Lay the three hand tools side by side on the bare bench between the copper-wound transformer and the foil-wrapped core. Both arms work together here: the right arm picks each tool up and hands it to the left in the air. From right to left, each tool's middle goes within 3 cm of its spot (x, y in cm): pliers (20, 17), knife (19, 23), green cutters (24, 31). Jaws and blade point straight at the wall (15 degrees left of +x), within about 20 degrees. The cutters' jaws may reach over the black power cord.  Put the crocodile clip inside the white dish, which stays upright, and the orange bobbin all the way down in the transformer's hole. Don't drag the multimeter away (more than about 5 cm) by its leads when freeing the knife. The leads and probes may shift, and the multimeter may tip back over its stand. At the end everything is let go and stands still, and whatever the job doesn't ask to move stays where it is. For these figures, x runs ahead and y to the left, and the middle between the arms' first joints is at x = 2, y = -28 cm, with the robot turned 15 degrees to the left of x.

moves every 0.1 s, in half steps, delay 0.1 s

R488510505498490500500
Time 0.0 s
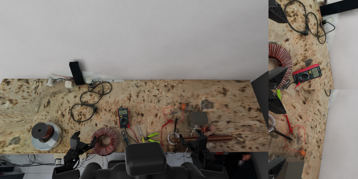C563 R597769308481557580597496526108e591728175 L431772305522558578596500473108e441734175

R476518507498480498500
R459532514496464496500e593474525
R443544517492454498500e616474544
R437556517490446497500
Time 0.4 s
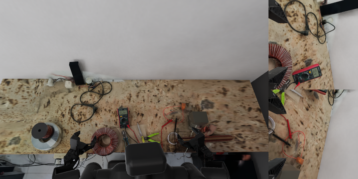C563 R589775311465560572588496547108e603727180 L431772305522558578596500473108e441734175

R433556519492444496500
R431554519492444494500
R429552520492444494500
R424548510492442492500
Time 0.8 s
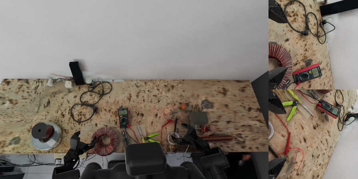C563 R575786314442565550563497577108e623725198 L431772305522558578596500473108e441734175

R422546502491444488500
R417540486493444484490
R413536476493444482490
R408532467493446480484
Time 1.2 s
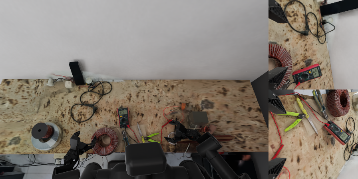C563 R558794312435573521529498596103e635724222 L431772305522558578596500473108e441734175

R410530462495446476488
R428534462497456478489
R442538463499466480494
R462534470499482488500
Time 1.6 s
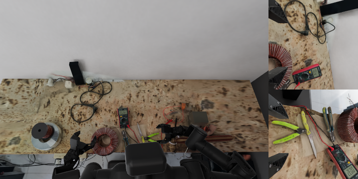C563 R545803304445584500498499600088e637725240 L431772305522558578596500473108e441734175

R479524479500494494500
R496514490
R496504496
hold
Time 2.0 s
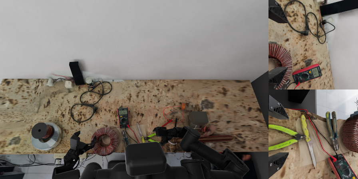C563 R543806301448585498496500600088e635729242 L431772305522558578596500473108e440736177

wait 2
R504520500 L503502518494494498493
R510542500 L504504538488488495493
R514556495 L514498571484484493480e431614644
R510554496 L515498593478478491483e416622708
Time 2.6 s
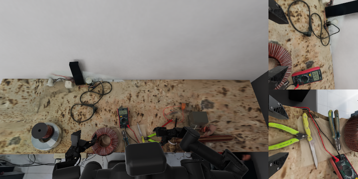C563 R544812301448585499495499600088e634730242 L431775310518566573598493482101e434744187

R506542496 L514490611476474491472e372568739
R502522496 L504494580480482495479e392524670
R500516498 L507498592468476494486e344464668
R500510498 L505494598464474492485e336434662
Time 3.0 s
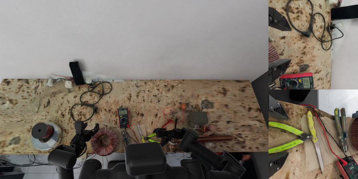C563 R545818301448585498495499600088e633732241 L435776323514570570599487492073e419752212

R500506498 L501502598459470490489e348418664
R504498500500500500484 L488514573458470494489e385426636
R506494500500500500484 L480522545464476498494e425442600
R508492500500500500472 L489514521484490501500
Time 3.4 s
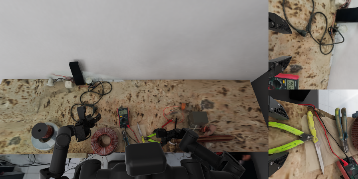C563 R545818301447585498496499600077e633732241 L435776337508581558598483510061e403745230

R508492498498500500480 L502504504
R508492498498500500460
R508492498500500500460
R504496498500500500460
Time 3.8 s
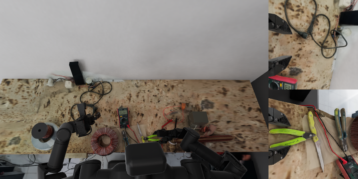C563 R546816301447585498496499600045e634731241 L435776338508582557598483511061e400742234

R502500496498500500460
R500500498500500500460
R500500498500500500460
hold
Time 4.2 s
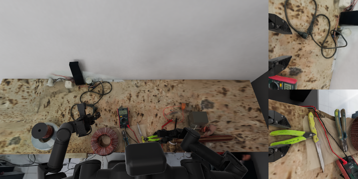C563 R546816301447585498496500600045e635729241 L435776338508582557598483511061e400742234

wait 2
R500476500 L510498500498498498500
R500452500 L518494499496494496500
R500416506498500508490 L530490497494490494500
R500394506495500516490 L538486496494486494500e485480513
R495382522495502524490 L552484495492484492500e481476521
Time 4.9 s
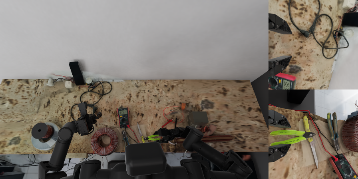C563 R546801301442581496496502600045e637725241 L440775337507584554596479520061e400742236

R485378529496506530490 L558484491490482493500
R451412553507522522490 L568482491490480491500
R421448570515536511490 L574476492489478487500e494486548
R389462572518540509490 L578474492489476487500e461436566
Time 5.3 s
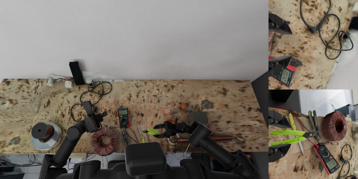C563 R537784311431572508511500599045e635726242 L452771335505588547589474538061e398739244

R384468574520540505490 L568476491490476491500
R377472572522538505490 L572478488488478491500
R375472572522538505490 L572476490488478491500e488406613
R377474568520540505490 L568474503490478493495e506408622
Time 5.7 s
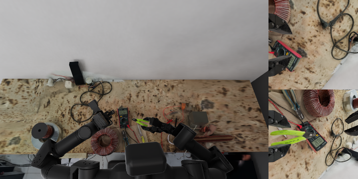C563 R517781327439568540542485590045e615749250 L465767333505592539578472556061e395726261

R375472566518538507490 L571476512490476491495e528416625
R393480553514530505490 L564480535490476491500e546438618
R412488542512526503490 L555486553492478492500
R441492527508518502490 L541494560494482494500
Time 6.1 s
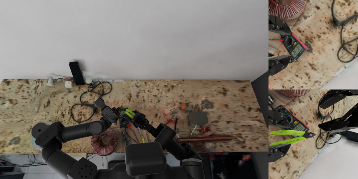C563 R498776340450560563564476573045e588763256 L478764339505594533566472570057e400715280

R459498512504508502490 L535504550494486494500e543486554
R484498509 L522514537498492498500e526482535
R494500502 L513520525500496500500
L509528512
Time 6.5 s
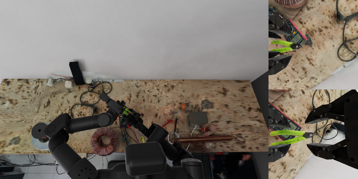C563 R493776342452559565566475571045e580764257 L483767346506595530560473575056e406713289

L506530510
Re505496514 L504532506e504484510
Re507494514 L504528504e505476512
R504498506 L500514506
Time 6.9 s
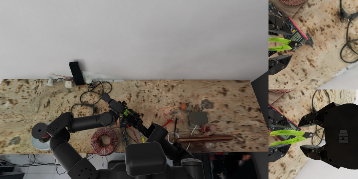C563 R493776342452559565566475571045e580764258 L484773347506595530560473576056e408713290

L502510506
L502506504500500500460
L500502502500500500460e500488504
L500500500500500500460e500486504
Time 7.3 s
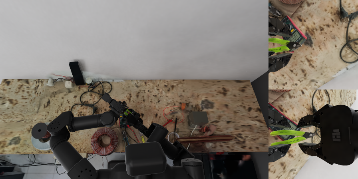C563 R493776341452559565566476571045e580764258 L485774347506595530560473576032e408711291

L498498502500500502469
L500500500500500500469
L500500500500500500469
hold
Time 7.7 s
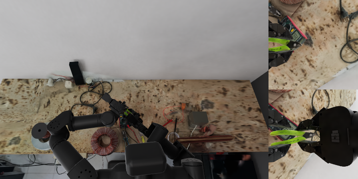C563 R493776342452559565566475571045e580764258 L485774348506595530560473575032e408710292

hold
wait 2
R502500502500502500520
R502500502500502500520
R500500500500500500518
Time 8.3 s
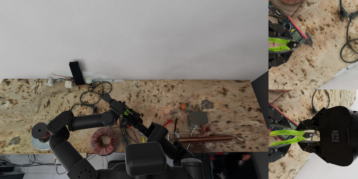C563 R494776342453559566567475570056e580764258 L485774347506595530560473575032e408710292

R496502496498498500508
R496502496
R496500496
R496500498
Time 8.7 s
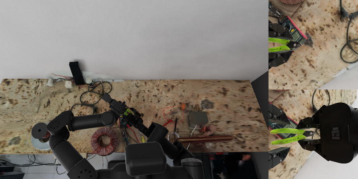C563 R493776342453559566567475570063e580764258 L485774347506595530560473575032e408710292

hold
R511486483496502500500
R522472467494506498500
R549464443486514503500
R540486464486512499500 Le500478506
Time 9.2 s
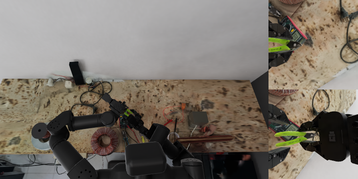C563 R495773336453560564568478570063e581764259 L485774347506595530560473575032e408709292

R567484447476518497500e530478547 Le500474506
R594510421462528498487e547486512 L476500497500506502490
R615542398448536499487e575486480 L457508490496510500490
R636572381436542499480e606482455 L423514484492514500490
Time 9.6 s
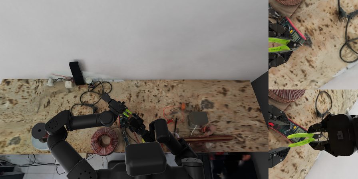C563 R501774328457567560573486567054e589761259 L480775347506596529563474573032e404706287

R648596370428546498486e623476434 L405516481492520500490
R636612371431546491484e623466432 L381518480490522500490
R597604391451536486490 L375516478488524501490
R546580412473526483492 L371516478488524501490e456488416
